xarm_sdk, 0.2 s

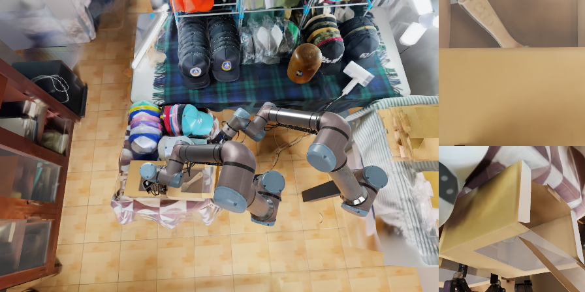R 169 566 191, -59 64 -50, -74 -68 0, 0. L 59 808 96, -1 -7 -100, -100 9 0, 87. Camera -180 516 1456, 31 -1 -95, -5 -100 0
right.set_servo_cartesian([168.8, 566.1, 191.4, 179.7, 60.1, -47.6])
right.set_gripper_position(2)
left.set_servo_cartesian([58.8, 808.1, 96.1, 179.9, -4.2, -95.4])
left.set_gripper_position(843)

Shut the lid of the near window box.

right.set_servo_cartesian([167.0, 570.0, 192.3, 179.6, 60.0, -47.7])
right.set_gripper_position(4)
left.set_servo_cartesian([59.0, 808.1, 96.0, 179.9, -4.3, -95.3])
left.set_gripper_position(850)
